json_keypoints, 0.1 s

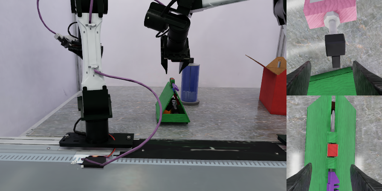R 213 81 189, 78 1 -62, 2 -100 0, 42. L 296 385 187, 10 9 -99, 96 -26 8, 46. Camera -551 157 300, 96 4 -26, 4 -100 0
{"right": {"points": [118.9, 79.7, 263.8, 212.1, 112.2, 188.8, 213.1, 50.4, 188.8]}, "left": {"points": [284.0, 373.9, 306.0, 327.9, 376.1, 189.6, 264.8, 393.3, 184.7]}}

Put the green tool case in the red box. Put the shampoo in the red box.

{"right": {"points": [118.9, 79.6, 263.6, 212.0, 112.0, 188.6, 213.1, 50.3, 188.7]}, "left": {"points": [278.7, 375.4, 312.5, 326.5, 380.6, 197.7, 262.0, 393.3, 190.5]}}
